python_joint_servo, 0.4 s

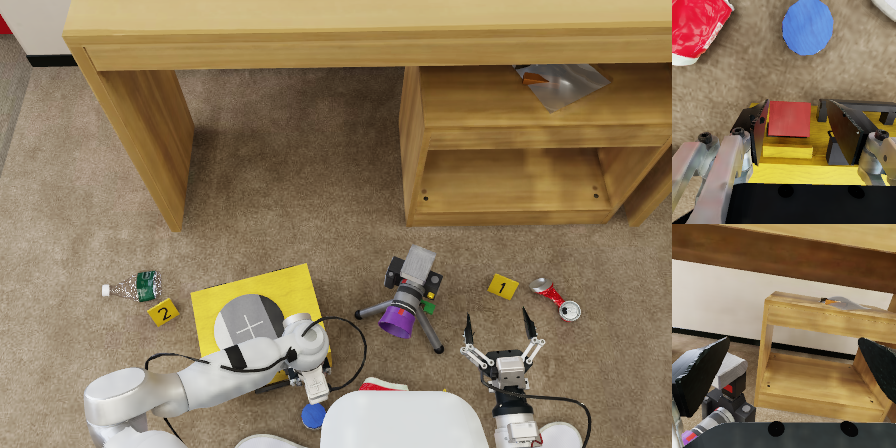R joints -110 82 36 138 2 8 -1, 371 -228 520, 100 5 7, 4 -99 13, 98. L joints 15 -48 53 -99 41 -9 72, 333 130 135, 3 2 -100, -28 96 1, 50. Camera -8 50 1581, 47 1 -88, 0 -100 -1
right.servo_j([-1.917, 1.426, 0.634, 2.411, 0.030, 0.148, -0.018])
right.gripper.move(0.098)
left.servo_j([0.259, -0.846, 0.932, -1.736, 0.723, -0.159, 1.251])
left.gripper.move(0.050)

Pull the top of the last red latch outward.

left.servo_j([0.253, -0.550, 0.902, -1.860, 0.697, -0.305, 1.146])
